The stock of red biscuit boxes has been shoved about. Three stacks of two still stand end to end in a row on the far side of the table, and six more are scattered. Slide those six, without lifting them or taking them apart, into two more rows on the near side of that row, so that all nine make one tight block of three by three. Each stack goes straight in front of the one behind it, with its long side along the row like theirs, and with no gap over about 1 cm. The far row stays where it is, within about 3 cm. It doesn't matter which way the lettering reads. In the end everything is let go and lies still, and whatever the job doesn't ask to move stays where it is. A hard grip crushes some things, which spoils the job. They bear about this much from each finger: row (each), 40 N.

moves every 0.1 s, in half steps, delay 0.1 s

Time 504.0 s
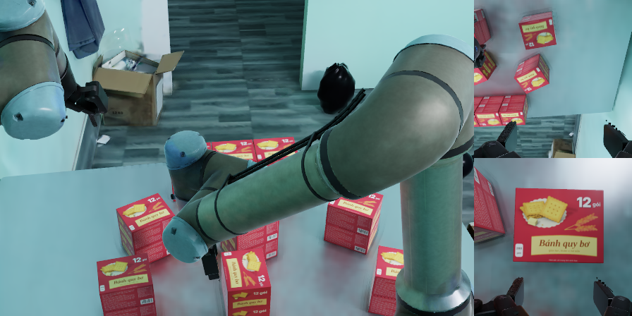C539 R486750471513599502514500401073 L427656468498589545400500495088

R500516500
R502532498
R504574498
R506602498
R504614498
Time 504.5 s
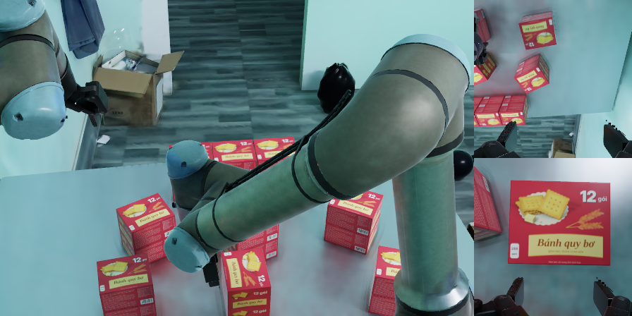C539 R486761471513599502514500401073 L427656468498589545400500495088

R504604498
R504580500
R506564500
R516536503500502498500
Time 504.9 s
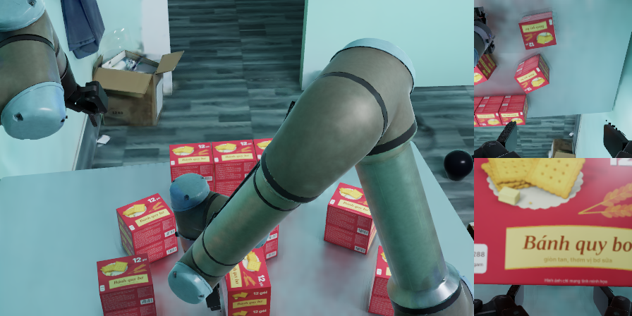C539 R486777471513599502515500401073 L427656468498589545400500495088

R526524503
R537508512500516500500
R541504516500526500500
R559500521500542500500
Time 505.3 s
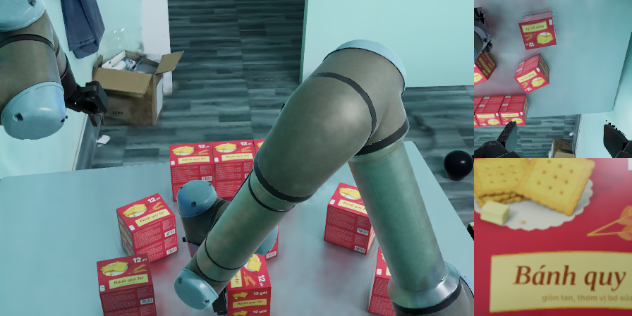C539 R492779473513599501506500400073 L427656468498589545400500495088

R575500522500546500500
R595500513500546500500
R602500503500538500500
R593500491500518500500
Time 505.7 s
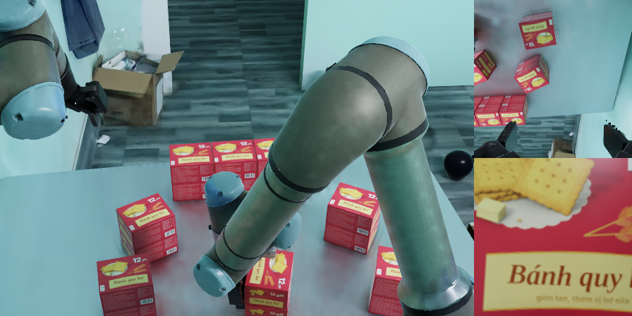C539 R507779475513599497479500402073 L427656468498589545400500495088

R577500486500504500500
R547500484500492500500
R533498488500492500500
R514500495
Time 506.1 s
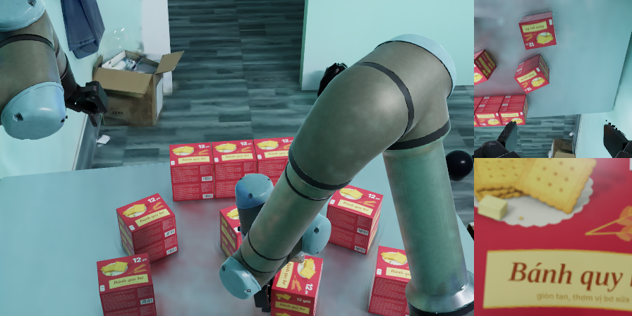C539 R518780473513599497479500402073 L427656468498589545400500495088

R508500498
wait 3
R496496502
R492490502
R486462503
